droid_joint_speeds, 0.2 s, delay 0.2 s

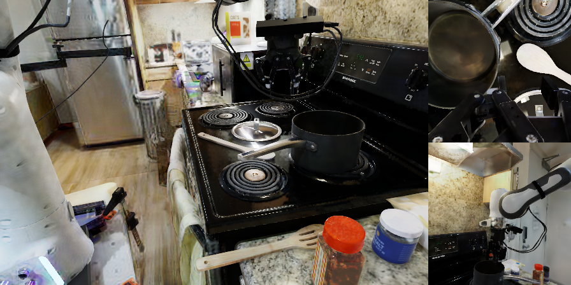R joints 10 9 -5 -112 -2 122 -45, 590 48 198, 1 -5 -100, -79 61 -4, 46. Camera 155 -475 394, 36 82 -45, 90 -43 -6

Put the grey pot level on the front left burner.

[-0.03, 0.03, -0.02, 0.06, 0.04, -0.04, 0.03, 0.48]
